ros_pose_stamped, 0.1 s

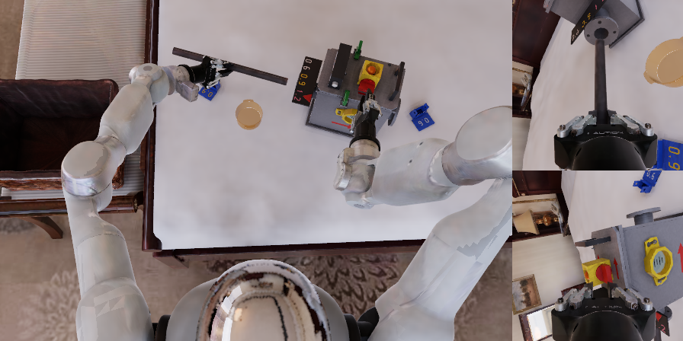R 577 -281 273, 91 -18 -36, -30 30 -90, 24. L 757 64 99, 49 -69 -53, -58 19 -79, 16. Camera 51 11 1278, 31 -1 -95, 0 -100 1
right_pose: {position: {x: 0.5765, y: -0.2808, z: 0.2725}, orientation: {x: -0.443, y: 0.697, z: -0.390, w: 0.407}}
right_gripper: {position: 0.0241}
left_pose: {position: {x: 0.7573, y: 0.0645, z: 0.0995}, orientation: {x: -0.415, y: 0.771, z: -0.480, w: 0.059}}
left_gripper: {position: 0.0159}

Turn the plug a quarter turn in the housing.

right_pose: {position: {x: 0.5715, y: -0.2803, z: 0.2578}, orientation: {x: -0.460, y: 0.667, z: -0.432, w: 0.396}}
right_gripper: {position: 0.0229}
left_pose: {position: {x: 0.7574, y: 0.0645, z: 0.0996}, orientation: {x: -0.416, y: 0.771, z: -0.479, w: 0.058}}
left_gripper: {position: 0.0000}
